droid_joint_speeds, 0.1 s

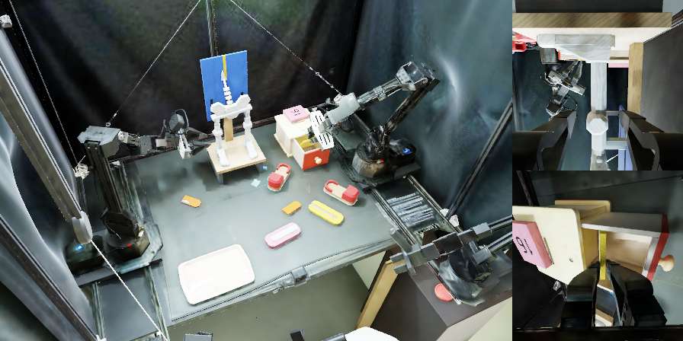R joints -15 -26 57 145 -55 6, 156 -287 107, 50 2 -87, -87 2 -50, 7. L joints 60 4 43 -104 61 138, 240 113 172, -3 -98 -21, 100 -3 0, 44. Camera -826 349 1153, 63 -26 -73, -38 -92 0

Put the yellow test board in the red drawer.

[-0.07, 0.07, 0.01, -0.04, 0.10, 0.00, 1.00, 0.00, 0.00, 0.00, 0.00, 0.00, 0.00, 0.29]
